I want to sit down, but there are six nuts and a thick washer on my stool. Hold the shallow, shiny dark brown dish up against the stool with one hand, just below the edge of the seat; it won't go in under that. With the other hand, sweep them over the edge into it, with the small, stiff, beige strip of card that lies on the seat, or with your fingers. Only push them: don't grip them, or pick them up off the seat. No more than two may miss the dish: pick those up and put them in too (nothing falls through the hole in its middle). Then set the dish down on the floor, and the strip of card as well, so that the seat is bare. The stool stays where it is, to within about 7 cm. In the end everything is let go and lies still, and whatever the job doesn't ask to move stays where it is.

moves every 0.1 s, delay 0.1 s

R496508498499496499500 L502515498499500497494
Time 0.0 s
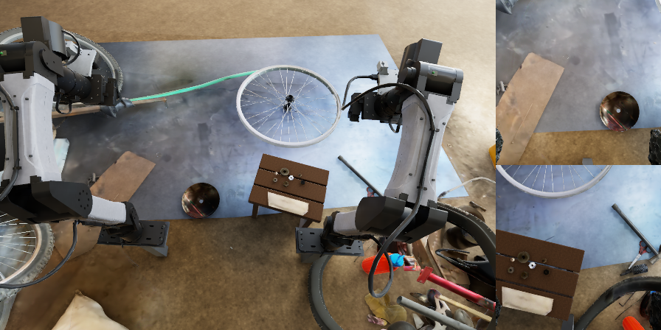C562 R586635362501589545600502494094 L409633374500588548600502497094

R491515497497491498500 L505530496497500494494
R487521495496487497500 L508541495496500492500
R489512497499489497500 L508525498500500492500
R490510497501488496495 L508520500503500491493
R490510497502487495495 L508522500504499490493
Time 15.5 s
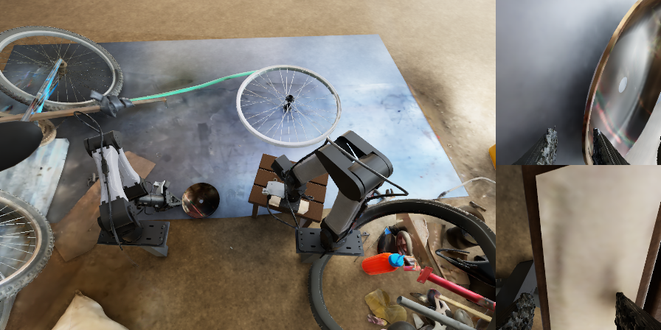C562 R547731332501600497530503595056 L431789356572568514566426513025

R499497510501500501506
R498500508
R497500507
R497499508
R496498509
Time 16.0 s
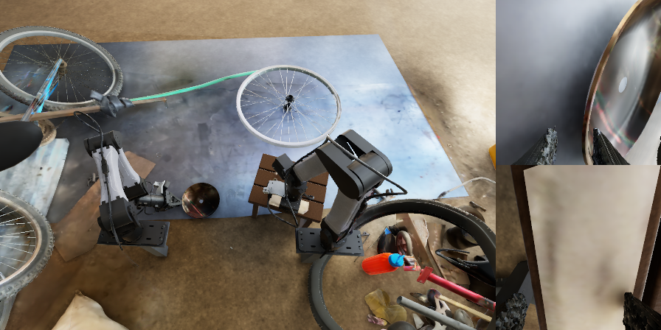C562 R547731332501600496531503595062 L431789356572568514566426513025

R496498509
R496498509
R496498509
R496498509
R496498509
R496498509
R497498507
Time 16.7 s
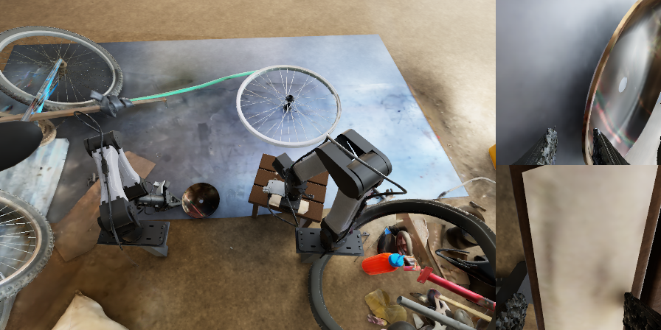C562 R546730335500600498530502595062 L431789356572567514566426513025

hold
R502501496
R502501496
R502501496
R502501496
R502501496
R502501496
R502501496
R502501496
R502501497
R501500498
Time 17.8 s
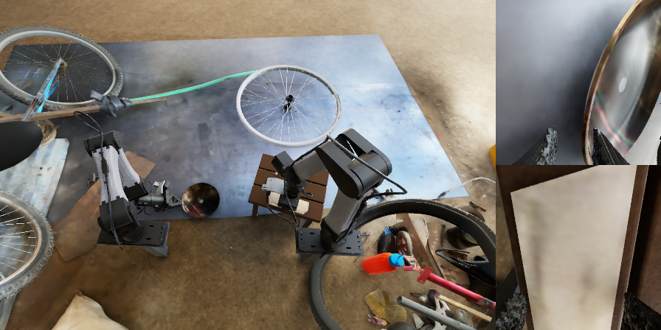C562 R546730335499600498530502595062 L431789356572567514566426513025

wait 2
R501501498
R501502498
R500503498
R500504500
R499505501
R499505502
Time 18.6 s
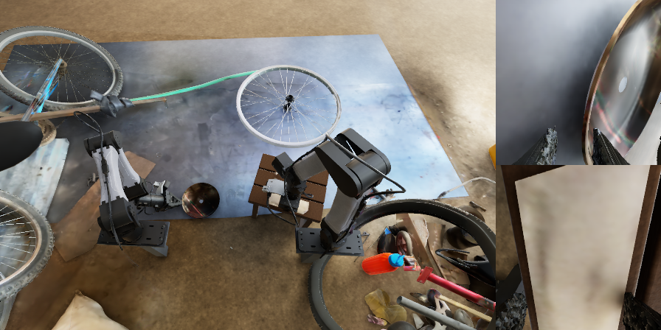C562 R547731334500600496530503595062 L431789356572567514566426513025

R498505503
R500500500500500500500
R500500500
R500499500
hold
R499500501
hold
R499501501501500500495
R499501501500500500495
R499502501500500500490
R499502500500500500493
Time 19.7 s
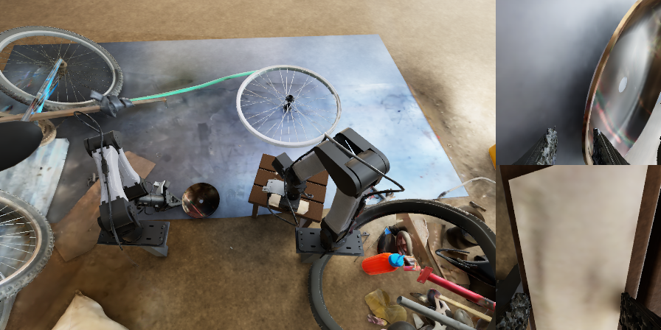C562 R547732334501600497530503595055 L431789356572567514566426513025

R499502500500500501490
R499502500500500501495
R499502500500500501490
R499502500500500501495
R499502500500500501495
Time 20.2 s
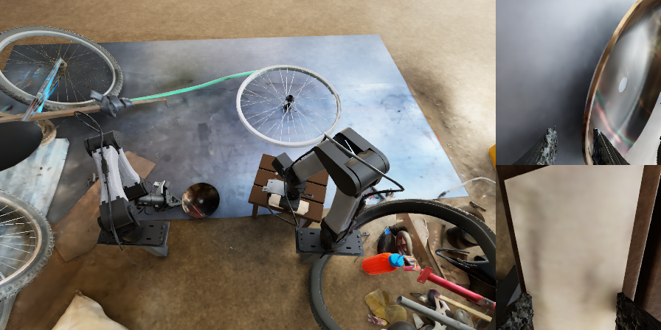C562 R547732334501600497530503595053 L431789356572567514566426513025

R498502500500500501495
R498502499500500501505
R499502500
R499502500
R499502500
R499502500 L501500500
R499502500 L502500501
R499502499 L502500501
R498502499
R498502500 L504500501
R499502500 L507500502
R499502500 L509500503
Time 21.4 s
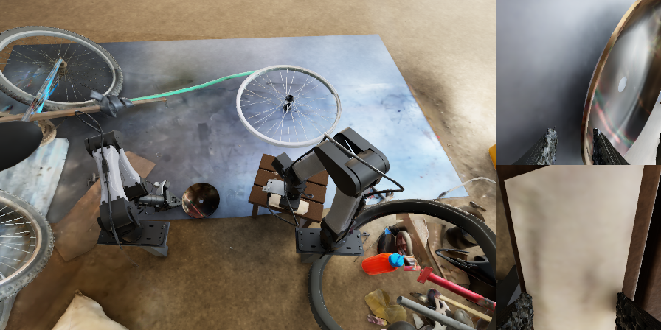C562 R547732334501600497530503595053 L432789355573568513566426514025

R499502500 L510500503
R499502500 L507499502
R499502500 L507499501
R498502500 L508498501
R498502500 L507498501
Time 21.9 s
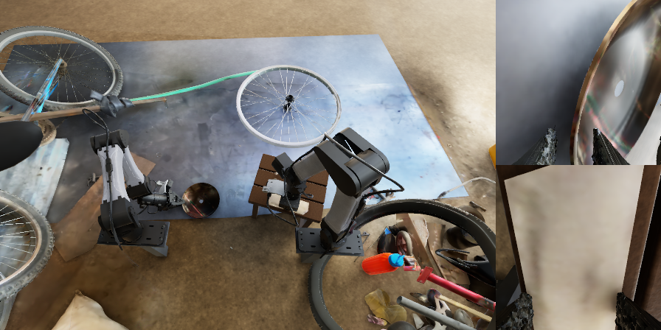C562 R547732334501600497530503595053 L435789356572568513567427514025

R498502500 L506498501
R499502500 L503498501
R499502500 L502498501503499499474
R499502500 L503498500503500499474
R499502500 L503498500502500499492
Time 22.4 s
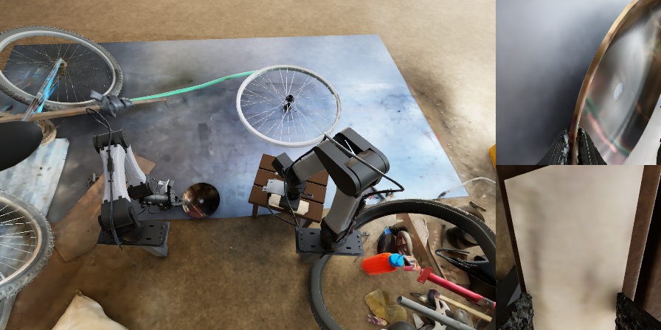C562 R547732334501600497530503595053 L436788356573567514565426514006

R499502500 L500501500501500501494
R499502500 L499502501501500501495
R498502499 L499502500501500501495
R498502499
R499502500
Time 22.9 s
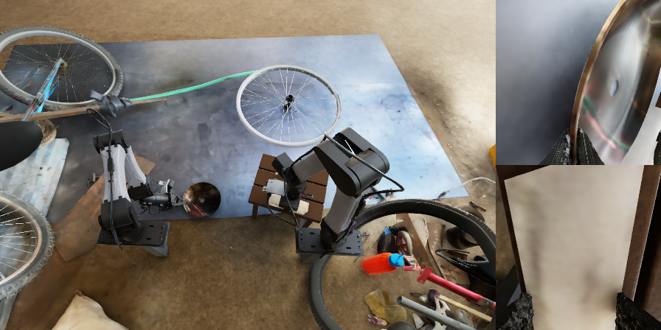C562 R547732334501600497530503595053 L436788357573566515565425512006

R499502500
R499502500
R499502500
R499502500
R499502500
R498502499
R498502499
R499502500
R499502500
R499502500
R499488500 L499483500
R500474500 L499465500
R504474500500507501500 L505453504499502500495
R507477501500514501500 L510449515501504499495
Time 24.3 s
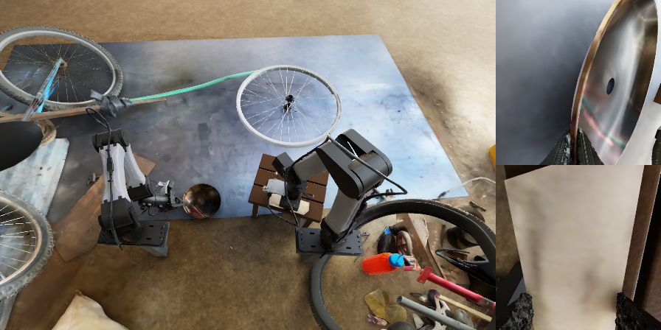C562 R547728334500600498530502595053 L436783352571570512568428515005

R508486501499516500500 L514454523504504495495
R509491500498518500500 L522454523503505492495
R509491501500519500500 L528454518500506490495
R509491502501520501500 L532453515498507489495
R510491502501521501500 L535449517498507488495
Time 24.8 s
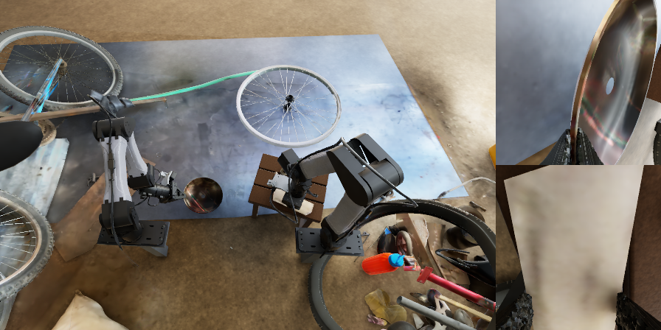C562 R550726335500600498549502587053 L442772360569572507571430505005

R511493500500521501500 L536447518498507487495
R511494499500520500500 L536446516498506487495
R511494498500520501500 L537445516498507486495
R511493499500521501500 L538444516497507485495
R510493500500521501500 L537445515497507485495
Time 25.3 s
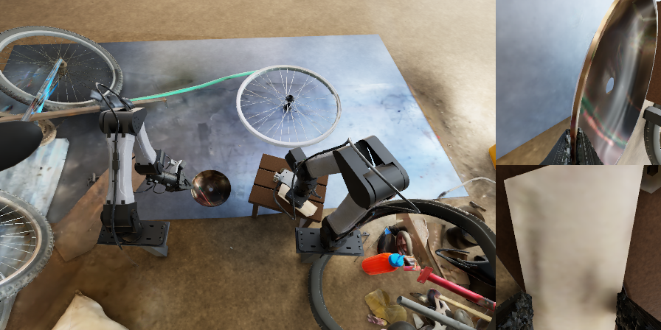C562 R555726335500600498568502573053 L451760365571571499571429498005

R510493500500521501500 L539444518497508485495
R510494499500521501500 L540442522498509485495
R510494499500520501500 L540443523499508484495
R510494499500520501500 L543445523498508483495
R510493499500521501500 L546449521496508482495
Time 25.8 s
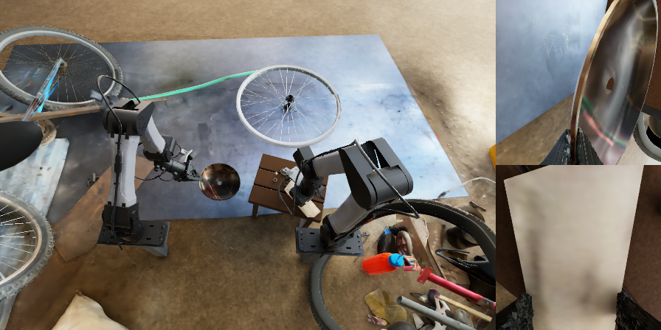C562 R559726336499600498584502555053 L462750371573568490567426491005

R510493499500520501500 L547452521496508482495
R511493499501523501500 L536457515496506483495
R513494499501525501500 L524463507496503485495
R514494500501528501500 L514469501495501487495
R515494501501529501500 L512471502496500487495
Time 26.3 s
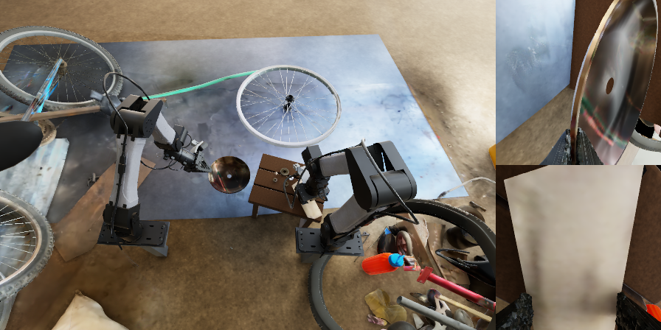C562 R564725336499600499596501529053 L470745376575564484563423488005

R514494502501529501500 L512471504498500487495
R515494502501529501500 L512471505498500487495
R514493502501529501500 L512472505499501488495
R514493502501528500500 L511475507500501489495
R509493501501521500500 L509478508502501491495
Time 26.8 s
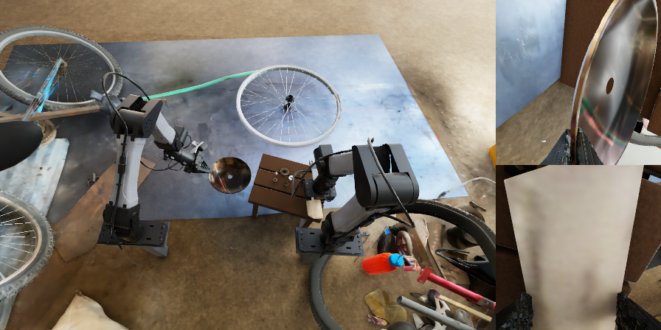C562 R570725337499600499600501495053 L472742375579559481559419492005

R506496501501516500500 L507485506502500493495
R505499501501512500500 L504492502501501496495
R506502501501511500500 L502498499
R506504502502511500500
R506506504502510500500
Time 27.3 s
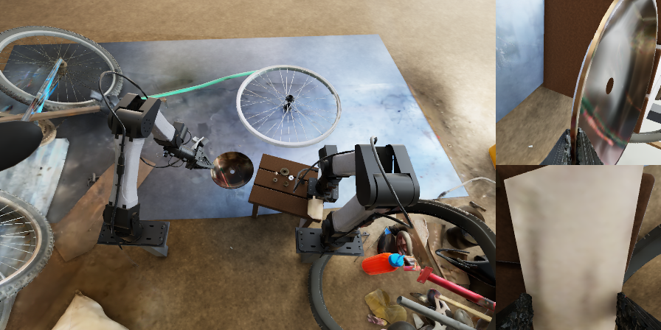C562 R572726336499600499598501480053 L474737377582554482554416491005

R504504506503508500500 L499502500
R503501507503505500500 L499502500
R502499507504504500500 L499502500
R502499507503503500500 L499502500
R502499506503503500500 L499502500
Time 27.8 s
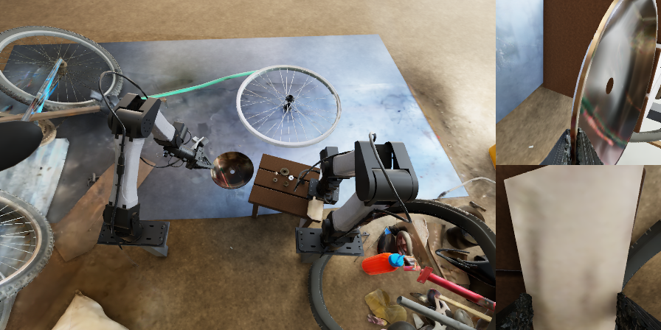C562 R572727336499600499597501475053 L474737377582554482553416489005

R502498506503502500500 L500502500
R501498505502502500500 L500502499
R500499504 L499502499
R500499504 L499502499
R500499503 L499502499
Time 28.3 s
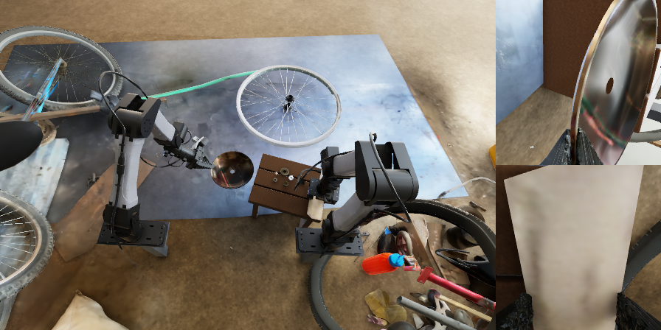C562 R573727337499600500596501473053 L474737377582554482553416489005

R500499503 L499502499
R500499502 L499502499
R500499502 L499502499
R500499502 L499502499
R500499502 L499502499
R500499502 L500502499
R500499502 L500502499
R500499502 L499502499
R500499502 L499502499
R500499502 L499502499
R500499502
R500499502
R500499502
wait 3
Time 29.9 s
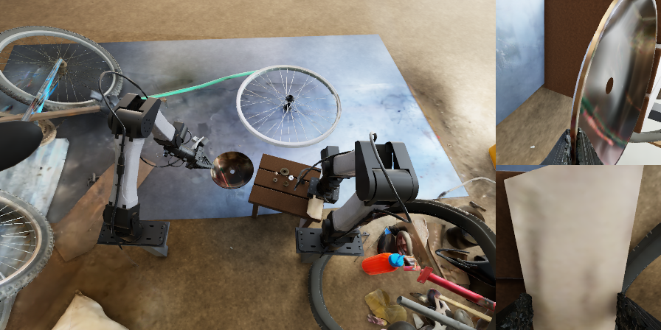C562 R573727338499600501596502473053 L474737377582555482554416489005

hold
R500504500 L504501499
R500508500 L507500499500499502495
R500511500 L509500500
R500512497 L509500500
R500510495 L510499500502500502495
R500508494 L510498501
R499507492 L511497501502499502495
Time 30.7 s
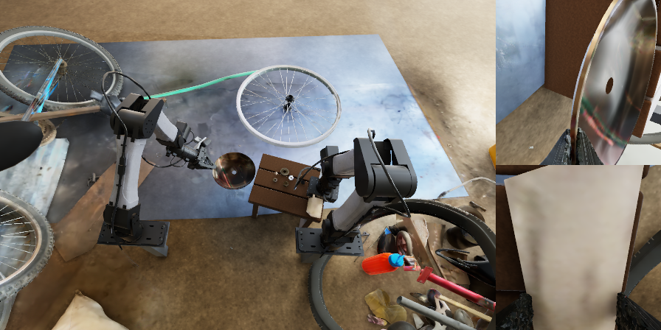C562 R573729339499600503596502473053 L476738376580557481556418490005

R499507491 L511496502502499502495
R499507490497500501500 L508496503
R499507490497500501500 L507495503
R499506490497500500500 L506495502503500500495
R500504492 L506494502503500500495
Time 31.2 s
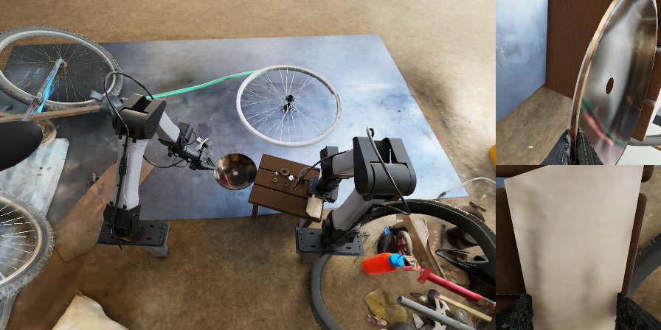C562 R572730339498600502596502473053 L477739376579558481558419491005

R500502495 L506494502503500500495
R500501497 L506494502503500500495
L506494503504500500495
L506494503504500500495
L506494503504501499495
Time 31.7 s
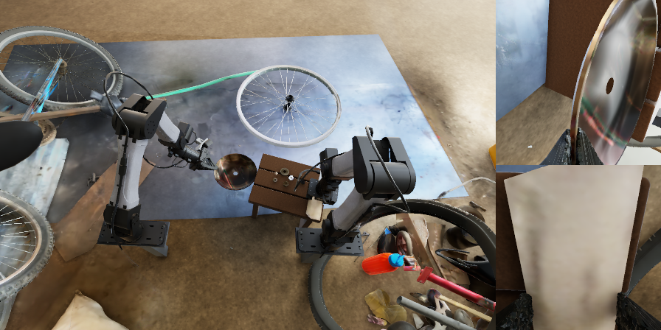C562 R572730338498600501596502473053 L477739376579559482558419492005

L506495504503501499495
L506496503503501499495
L506496504503501499495
R495501502500500501500 L506496504503501499495
R489504504 L506496504503501498495
R480505507501500503500 L506496504503501498495
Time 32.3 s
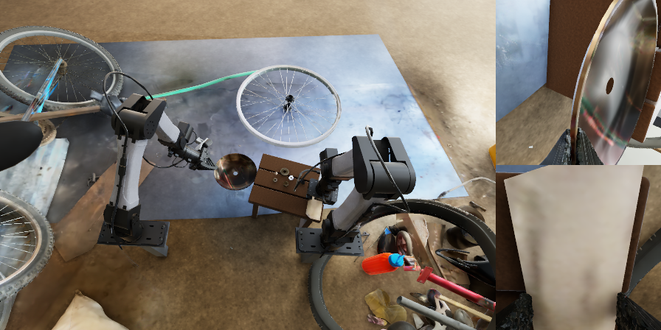C562 R572731337498600500596502472053 L477739376579559482559419492005

R473505511502500504500 L506496504503501499495
R469502516503501504500 L506496503503501499495
R459499517502502507500 L506496504503501498495
R449496521503502511500 L506496504503501498495
R440494524504502515500 L506496503503501498495
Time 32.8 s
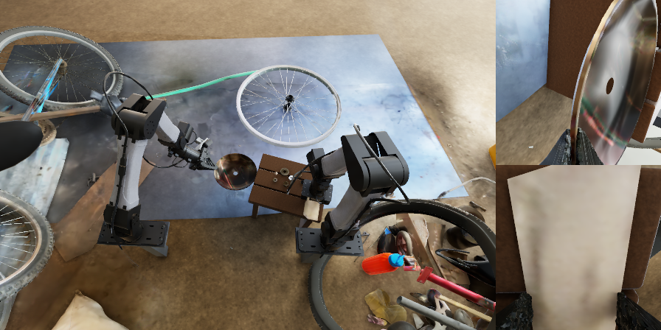C562 R567731338507600499596493474053 L477739376579559482559419492005

R441493525504502514500 L506496503503501498495
R452492524503504509500 L506496503503501498495
R459496520501504505500 L506496503503501498495
R462498516500504503500 L506496503503501498495
R463500515500503502500 L506496503503501498495
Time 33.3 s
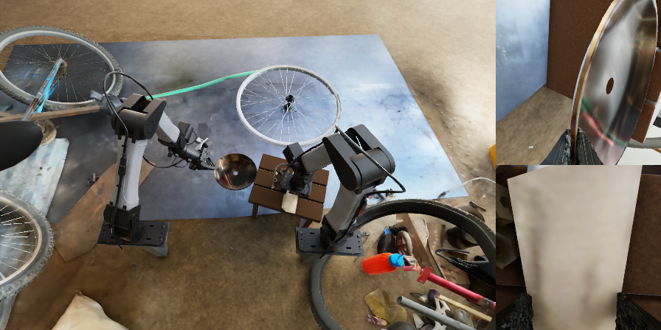C562 R547731345495600503597505475053 L477739376579559482559419492005

R463499514500503501500 L506496503503501498495
R463498514 L506496503503501498495
R461497514 L506496503503501498495
R454495518500501505500 L506496503503501498495
R448494520501501508500 L506496503502501499495
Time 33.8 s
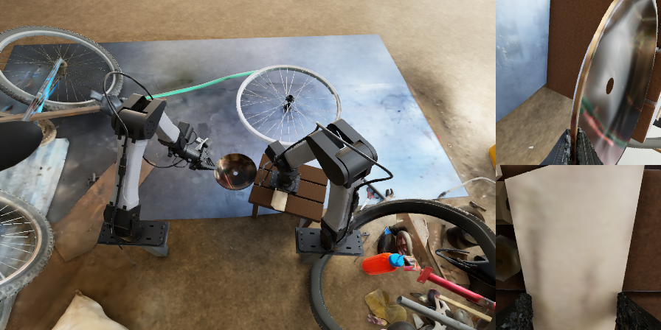C562 R538731347503600501596498473053 L477739376579559482559419492005

R445493521502501509500 L506496503503501498495
R450494518501501507500 L506496503503501498495
R460497515500502503500 L506496503503501498495
R469501511 L506496503502501498495
R476502506 L506496503502501498495
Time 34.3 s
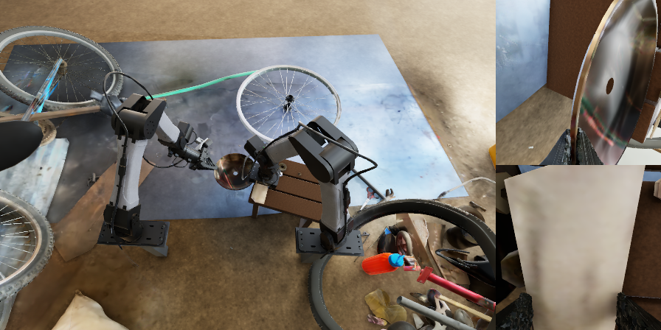C562 R519730355493600505596508473053 L477739376579559482559419492005

R486504500497501499500 L506496503503501498495
R487503499 L506496503
R484502500 L506496503502501498495
R482501501 L506496503
R480499500498497502500 L506496503502501498495
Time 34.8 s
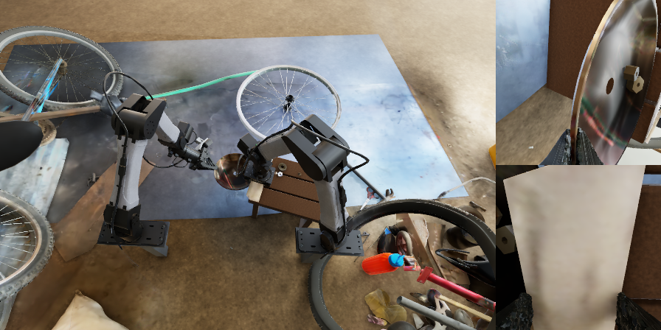C562 R517730355498600503595503470053 L477739376579559482559419492005

R478498501499497503500 L506496503502501498495
R477497502499497504500 L506496503502501498495
R479497503499498503500 L506496503502501498495
R484497504 L506496503502501498495
R490499503 L506496503502501498495
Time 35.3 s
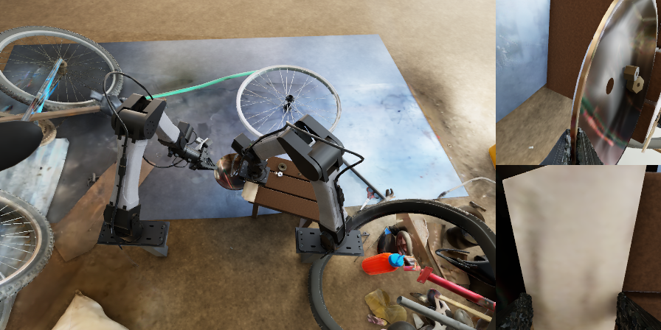C562 R511730356495600503596506472053 L477739376579559482559419492005

R494501502 L506496503502501498495
R495503501 L506496503503501498495
R500500500500500500500 L506496503502501498495
L506496503502501498495
L506496503502501498495
L506496503502501498495
L506496503502501498495
L506496503502501498495
L506496503502501498495
L506496503502501498495
L506496503502501498495
L506496503502501498495
L506496503502501498495
L506496503502501498495
R502493498 L506496503502501498495
R504486497 L506496503502501498495
R516487488 L506496503502501498495
R526488481499500499500 L506496503502501498495
R524488483 L506496503502501498495
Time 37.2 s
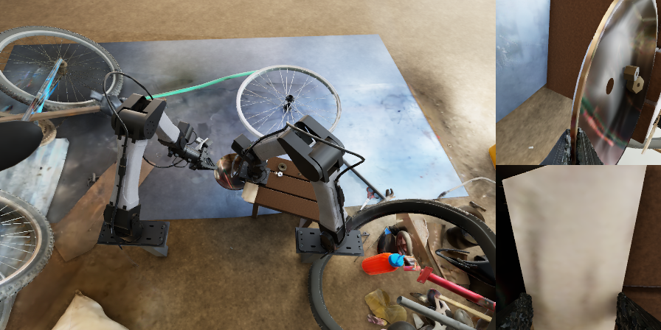C562 R515730351497600501596503472053 L477739376579559482559420492005

R519489491 L506496503502501498495
R515490496503498502500 L506496503502501498495
R514491496503498502500 L506496503502501498495
R511490499503498502500 L506496503502501498495
R508490501503498503500 L506496503502501498495
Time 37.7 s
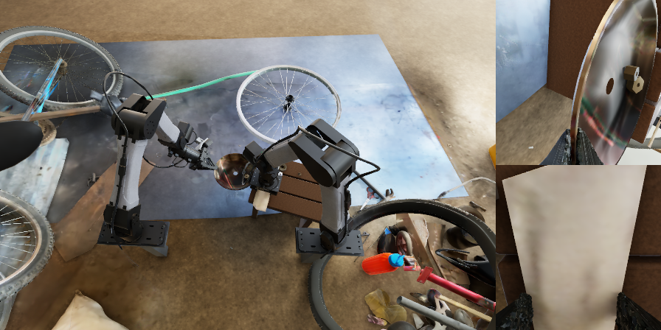C562 R524729345499600499596501471053 L477739376579559482559420492005

R504490503504498503500 L506496503502501498495
R502494505504498503500 L506496503502501498495
R500497505503498503500 L506496503503501498495
R499499506503498502500 L506496503502501498495
R500501505503499502500 L506496503502501498495
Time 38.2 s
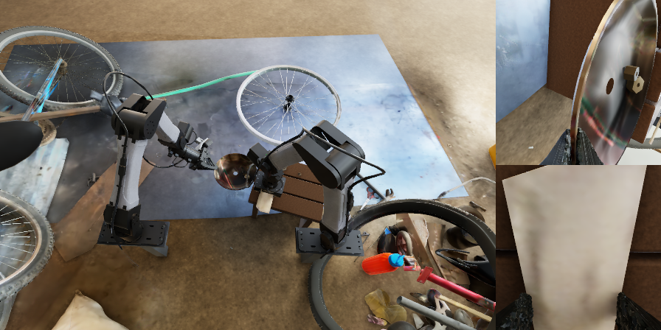C562 R526730344498600500596502472053 L477739376579559482559420492005

R500502505502499502500 L506496503502501498495
R501501504 L506496503502501498495
R500500504 L506496503502501498495
R501500503 L506496503503501498495
R501500502 L506496503502501498495
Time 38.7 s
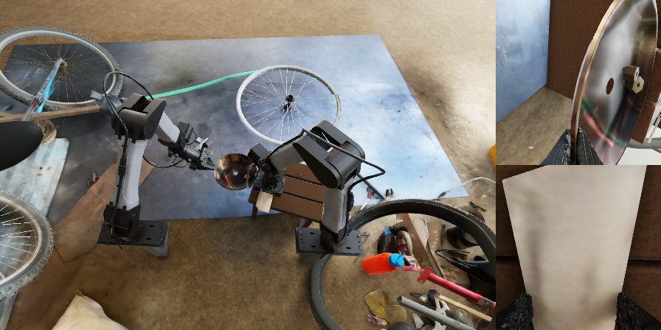C562 R526730345496600501596504472053 L477739376579559482559420492005

L506496503502501498495
L506496503503501498495
L506496503502501498495
L506496503502501498495
L506496503502501498495
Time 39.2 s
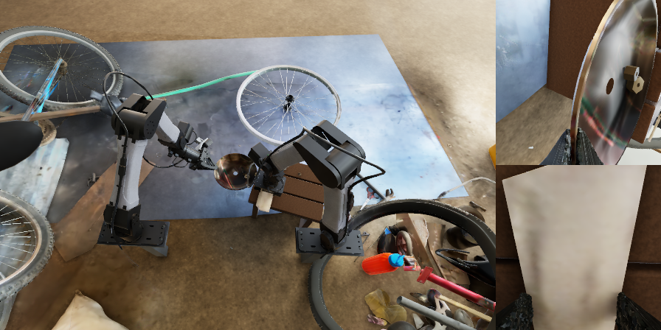C562 R526730345496600502596504472053 L477739376579559482559420492005

L506496503502501498495
L506496503503501498495
R499502501 L506496503502501498495
R499505502 L506496503502501498495
R497508503 L506496503502501498495
R496510504 L506496503502501498495
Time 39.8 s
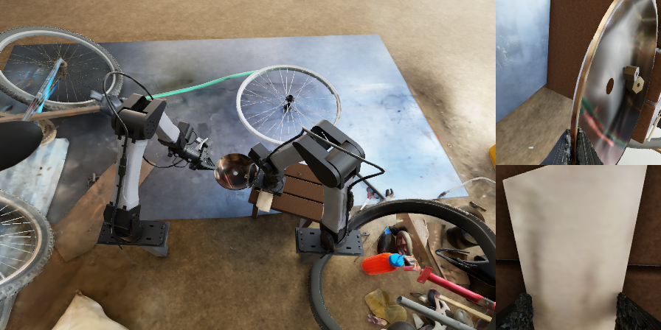C562 R526731345496600501596504473053 L477739376579559482559420492005

R489507507 L506496503502501498495
R483505508 L506496503502501498495
R478503510 L506496503502501498495
R476500512 L506496503502501498495
R473498513504500503500 L506496503502501498495
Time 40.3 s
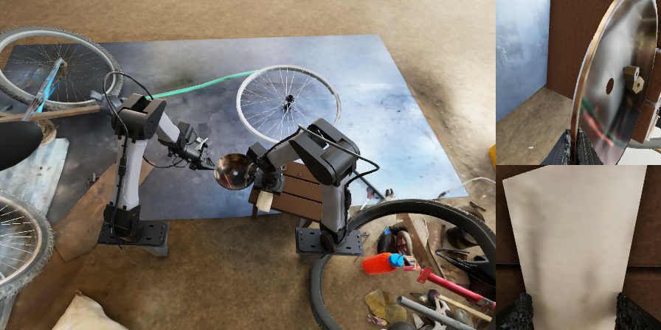C562 R526731345501600497596498473053 L477739376579559482559420492005

R473496513505500505500 L506496503502501498495
R470495514505501506500 L506496503503501498495
R468494515505501507500 L506496503502501498495
R472496513504502505500 L506496503502501498495
R480500509502502502500 L506496503502501498495
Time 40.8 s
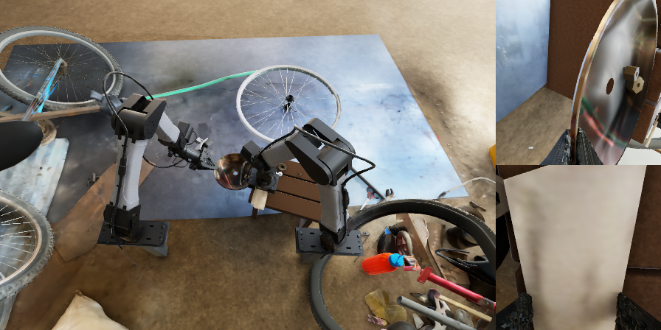C562 R519730348497600501597503474053 L477739376579559482559420492005

R483503506 L506496503502501498495
R486501505 L506496503502501498495
R488499505 L506496503503501498495
R488498505502502502500 L506496503503501498495
R488498505502502502500 L506496503502501498495
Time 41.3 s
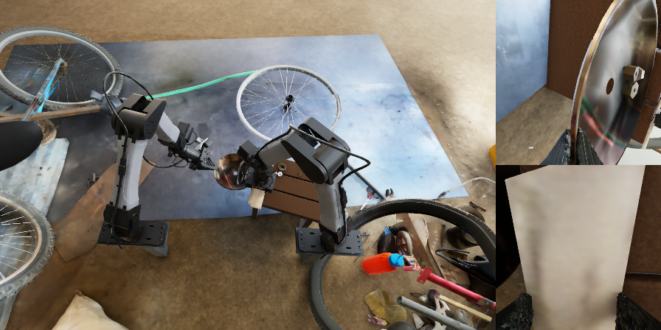C562 R518731349497600500597503474053 L477739376579559482559420492005

R500500500500500500500 L506496503502501498495
L506496503502501498495
L506496503502501498495
L506496503502501498495
L506496503502501498495
L506496503502501498495
L506496503502501498495
L506496503502501498495
L506496503502501498495
L506496503502501498495
L506496503502501498495
L506496503503501498495
R502485501 L502496505502501498495
R505470501 L499497508502501498495
R507462500 L497497509502501498495
R520465502 L496498513503501498495
R534476503 L494498515503501498495
R547487501 L491499515
R554495495497499497500 L493501513
